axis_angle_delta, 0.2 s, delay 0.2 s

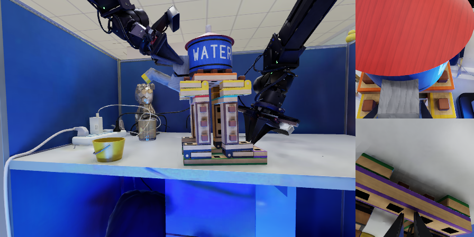R 382 -213 46, -1 44 -90, -86 -46 -21, 9. L 378 -25 251, 1 -84 -55, -100 0 0, 30. Camera -54 -23 124, 100 1 -4, 1 -100 -1

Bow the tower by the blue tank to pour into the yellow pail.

right position: -0.7 -0.7 -1.7; rotation: -0.86 0.50 0.13 4.0
left position: -0.2 6.0 -0.7; rotation: 0.84 0.37 0.39 2.7; gripper: 1.6
